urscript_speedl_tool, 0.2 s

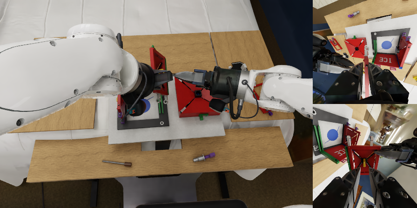R 67 461 320, -92 25 31, -36 -85 -38, 21. L -5 454 283, 37 85 37, -93 37 7, 10. Camera 735, 0 90 44, 100 0 0

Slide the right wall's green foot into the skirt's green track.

speedl(in_tool([0.019, -0.174, 0.040, 0.47, 0.73, 0.23]), a=5) # right
rq_move(191) # right
speedl(in_tool([0.197, 0.000, 0.096, -0.63, 0.60, -0.12]), a=5) # left
rq_move(255) # left
